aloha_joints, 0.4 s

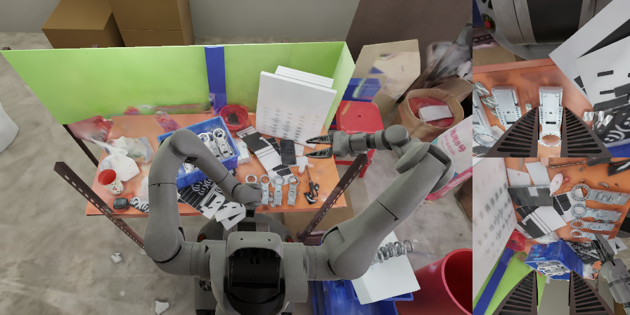R joints 71 -37 157 -88 -80 -58 -54, 517 -251 265, 26 77 -58, -96 14 -24, 53. L joints -37 9 135 -130 19 37 -56, 413 -14 19, 44 -1 -90, 5 100 1, 38. Camera -171 36 1246, 54 2 -84, 3 -100 0
[-0.639, 0.163, 2.348, -2.274, 0.334, 0.643, -0.979, 0.31, 1.232, -0.648, 2.737, -1.530, -1.403, -1.011, -0.937, 0.44]

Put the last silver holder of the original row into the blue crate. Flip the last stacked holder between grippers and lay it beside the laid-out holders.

[-0.635, 0.164, 2.344, -2.263, 0.330, 0.628, -0.976, 0.44, 1.232, -0.648, 2.737, -1.530, -1.403, -1.011, -0.937, 0.45]
